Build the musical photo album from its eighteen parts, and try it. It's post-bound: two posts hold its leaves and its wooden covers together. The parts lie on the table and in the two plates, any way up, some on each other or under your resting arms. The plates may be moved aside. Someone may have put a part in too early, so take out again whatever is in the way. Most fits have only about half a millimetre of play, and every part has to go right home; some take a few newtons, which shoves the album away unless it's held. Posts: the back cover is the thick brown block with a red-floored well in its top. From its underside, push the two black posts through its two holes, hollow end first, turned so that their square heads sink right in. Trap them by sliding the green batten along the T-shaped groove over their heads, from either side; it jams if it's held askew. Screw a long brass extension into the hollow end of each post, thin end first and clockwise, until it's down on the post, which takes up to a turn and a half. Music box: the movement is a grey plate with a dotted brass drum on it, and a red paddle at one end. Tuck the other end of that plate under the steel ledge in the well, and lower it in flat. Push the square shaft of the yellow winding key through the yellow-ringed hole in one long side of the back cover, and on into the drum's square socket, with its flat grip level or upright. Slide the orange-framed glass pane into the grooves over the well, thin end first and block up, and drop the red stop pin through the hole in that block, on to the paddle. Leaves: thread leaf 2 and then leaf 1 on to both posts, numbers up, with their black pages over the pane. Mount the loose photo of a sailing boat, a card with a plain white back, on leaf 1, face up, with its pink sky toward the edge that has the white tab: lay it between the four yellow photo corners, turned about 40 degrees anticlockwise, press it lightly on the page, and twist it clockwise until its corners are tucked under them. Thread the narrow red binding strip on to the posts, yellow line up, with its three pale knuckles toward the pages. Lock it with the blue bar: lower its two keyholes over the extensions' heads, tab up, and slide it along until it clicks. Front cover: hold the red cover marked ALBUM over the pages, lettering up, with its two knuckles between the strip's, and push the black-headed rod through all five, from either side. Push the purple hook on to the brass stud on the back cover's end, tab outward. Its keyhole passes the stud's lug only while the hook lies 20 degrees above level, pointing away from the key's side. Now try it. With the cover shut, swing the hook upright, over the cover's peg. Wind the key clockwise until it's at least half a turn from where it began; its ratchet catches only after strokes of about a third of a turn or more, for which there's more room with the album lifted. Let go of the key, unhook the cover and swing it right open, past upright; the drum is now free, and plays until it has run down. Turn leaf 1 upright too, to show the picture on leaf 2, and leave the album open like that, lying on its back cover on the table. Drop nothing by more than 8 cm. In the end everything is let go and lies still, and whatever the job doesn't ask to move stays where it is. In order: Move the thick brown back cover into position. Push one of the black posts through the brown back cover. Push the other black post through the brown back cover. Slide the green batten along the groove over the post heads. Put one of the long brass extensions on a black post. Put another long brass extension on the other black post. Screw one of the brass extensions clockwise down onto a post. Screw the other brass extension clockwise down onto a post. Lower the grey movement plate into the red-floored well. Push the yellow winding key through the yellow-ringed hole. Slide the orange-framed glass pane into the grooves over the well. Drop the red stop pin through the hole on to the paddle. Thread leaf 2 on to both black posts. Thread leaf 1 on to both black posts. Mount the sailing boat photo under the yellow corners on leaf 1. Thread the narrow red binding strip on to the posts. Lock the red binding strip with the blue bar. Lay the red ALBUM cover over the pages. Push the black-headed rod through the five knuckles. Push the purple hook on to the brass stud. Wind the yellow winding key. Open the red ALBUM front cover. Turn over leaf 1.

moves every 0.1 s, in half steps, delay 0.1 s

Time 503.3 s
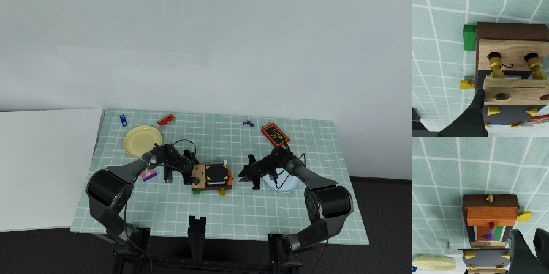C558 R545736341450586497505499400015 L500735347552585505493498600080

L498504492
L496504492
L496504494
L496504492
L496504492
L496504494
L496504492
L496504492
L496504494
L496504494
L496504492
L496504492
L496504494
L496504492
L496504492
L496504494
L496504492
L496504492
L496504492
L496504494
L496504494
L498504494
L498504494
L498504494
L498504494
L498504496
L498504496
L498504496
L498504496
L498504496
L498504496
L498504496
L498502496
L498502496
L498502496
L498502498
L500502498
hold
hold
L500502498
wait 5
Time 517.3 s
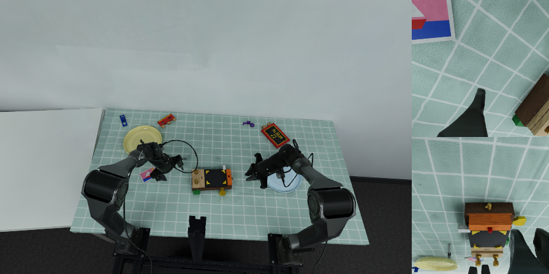C558 R552734342450587496506498400015 L473744351530595502585472544079

L465500510515552513500
L463500510513552513500
L463500510513552515495
L462500508513552515495
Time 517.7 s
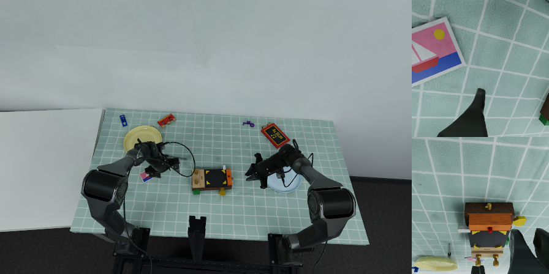C558 R552734342450587496506498400015 L468745351525597501595475518078

L462500508511552515500
L462500508511552515500
L460500508509552515500
L461498510509552513500
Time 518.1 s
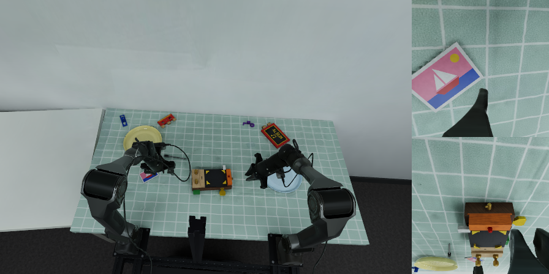C558 R552734341450587496506498400015 L462746352519598501598481490074

L460498508507552514500
L460498508507552514500
L460498508507554516495
L460498508507554516495
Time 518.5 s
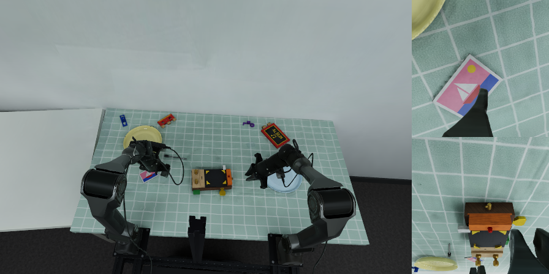C558 R552734341450587496506498400015 L457747353513599500592488463073

L458496509505554516500
L458496509503552514500
L460496506503550514500
L464496506503544512500
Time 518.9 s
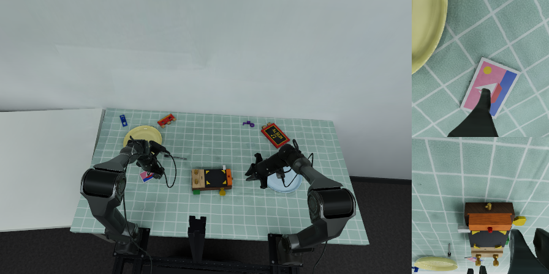C558 R552734341450587496506498400015 L451747353507600500579494438070

L470496506501536510500
L474496506501530510500
L476494505500528508500
L480494505500522508500
